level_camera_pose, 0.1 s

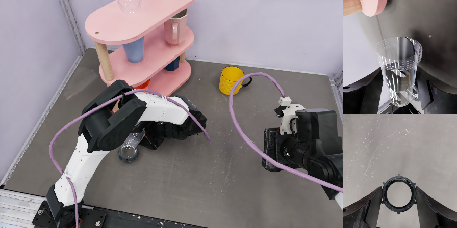R 277 595 305, -6 75 66, 100 -1 9, 50. L -121 710 441, -66 60 44, 48 80 -36, 49. Camera 749, -1 80 60, 100 1 0
R569649326494575566600499509050 L470677360434560544548580464049

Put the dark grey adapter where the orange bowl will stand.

R569649326494575566600499509009 L471677361435561545549580465007
